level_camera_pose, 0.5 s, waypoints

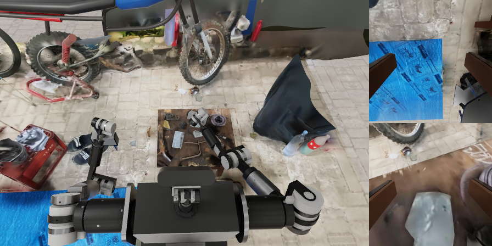R 140 1330 950, 26 66 70, 94 0 -35, 74. L -458 1291 643, 0 100 -3, 100 0 1, 74. Camera 1388, 1 84 55, 100 -1 0
R535833487526566570594500465074 L385823411500600497600500501074

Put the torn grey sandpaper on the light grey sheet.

R535843488522569569596500470074
